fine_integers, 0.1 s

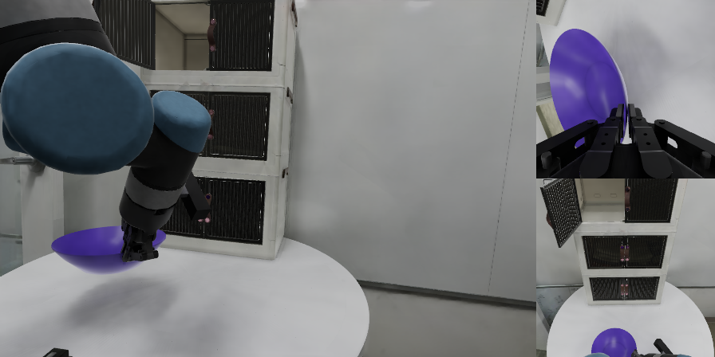R 473 -67 159, 36 51 -78, -48 -62 -62, 5. Camera 45 -376 351, 98 16 -11, 17 -98 5
47266,-6667,15898,-23546,7940,-2539,550

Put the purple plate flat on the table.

46823,-7078,8866,-23735,7594,-2609,34
